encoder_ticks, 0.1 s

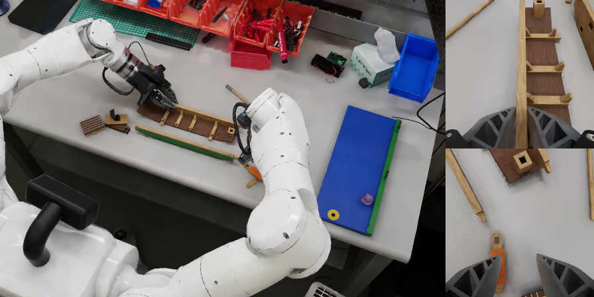R joints 45 -54 -55 -91 71 36 43, 504 -176 82, 21 18 -96, 94 -31 15, 32. L joints -6 -48 26 -59 -65 3 -62, 554 127 34, 11 -70 -70, -99 -15 0, 9. Camera -101 -397 1181, 45 24 -86, 48 -88 0
2565,1439,1423,1013,2855,2452,2538,32,1974,1502,2340,1378,1310,2077,1338,9

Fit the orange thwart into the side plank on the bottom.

2529,1335,1412,1103,2844,2485,2633,31,1974,1503,2340,1378,1310,2077,1337,0
